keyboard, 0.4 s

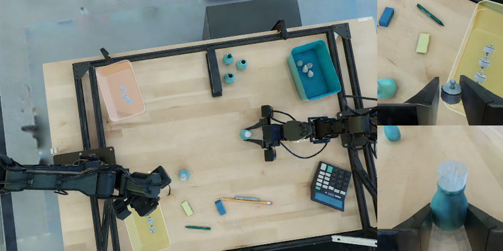R 205 983 30, -88 47 -4, -5 -1 100, 28. L -113 893 -178, 38 80 -47, -79 2 -62, 19. Camera 1009, 0 100 6, 100 0 0

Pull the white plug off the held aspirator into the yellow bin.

R> x13 L> a34 f24 s31 i7 e8 j5 x14
